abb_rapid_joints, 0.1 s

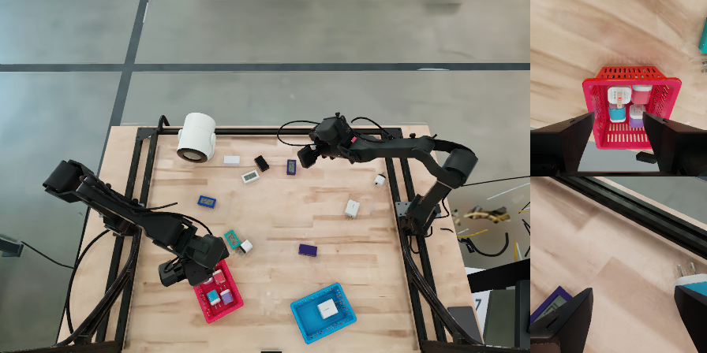R joints -38 98 49 0 6 14, 275 -140 70, 50 46 -74, 60 -79 -8, 54. L joints -24 85 55 -44 13 38, -156 200 90, -30 -15 -94, 45 -90 0, 53. Camera -292 21 1027, 43 0 -91, 0 -100 0
T_ROB_R: MoveAbsJ [-38.1,97.6,49.3,0.0,6.2,14.2], vmax, fine, tool0;
T_ROB_R: g_MoveTo 53.6;
T_ROB_L: MoveAbsJ [-23.7,85.5,54.9,-44.3,12.5,37.8], vmax, fine, tool0;
T_ROB_L: g_MoveTo 53.2;

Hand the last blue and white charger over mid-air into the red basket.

T_ROB_R: MoveAbsJ [-44.7,97.6,48.0,-1.3,6.1,8.1], vmax, fine, tool0;
T_ROB_R: g_MoveTo 54.2;
T_ROB_L: g_MoveTo 53.8;
